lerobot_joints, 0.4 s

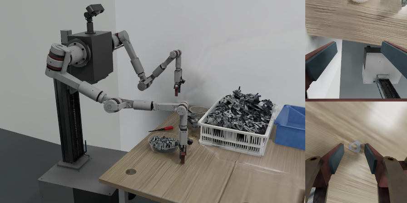R joints 158 -89 -102 -24 11 91 -16, 729 -278 23, 0 0 -100, 34 -94 0, 42. L joints -114 -86 102 -113 -12 135 -19, 529 405 158, 1 -1 -100, 3 -100 1, 78. Torso joints 547. Base. Head 0 54. Camera 1038 -1708 892, -30 89 -34, 95 32 0
{"right_j1.pos": 157.9, "right_j2.pos": -88.5, "right_j3.pos": -101.7, "right_j4.pos": -24.0, "right_j5.pos": 11.3, "right_j6.pos": 91.2, "right_j7.pos": -16.3, "right_grip.pos": 53, "left_j1.pos": -114.2, "left_j2.pos": -86.4, "left_j3.pos": 101.7, "left_j4.pos": -112.6, "left_j5.pos": -11.7, "left_j6.pos": 134.5, "left_j7.pos": -19.3, "left_grip.pos": 100, "t1.pos": 546.8, "forward.pos": 0.0, "left.pos": 0.0, "turn_left.pos": 0.0, "pan.pos": 0.0, "tilt.pos": 54.4}

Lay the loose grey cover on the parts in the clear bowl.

{"right_j1.pos": 157.9, "right_j2.pos": -88.7, "right_j3.pos": -101.8, "right_j4.pos": -22.1, "right_j5.pos": 11.3, "right_j6.pos": 89.7, "right_j7.pos": -16.4, "right_grip.pos": 53, "left_j1.pos": -114.2, "left_j2.pos": -86.4, "left_j3.pos": 101.7, "left_j4.pos": -112.6, "left_j5.pos": -11.7, "left_j6.pos": 134.5, "left_j7.pos": -19.3, "left_grip.pos": 100, "t1.pos": 546.8, "forward.pos": 0.0, "left.pos": 0.0, "turn_left.pos": 0.0, "pan.pos": 0.0, "tilt.pos": 54.4}
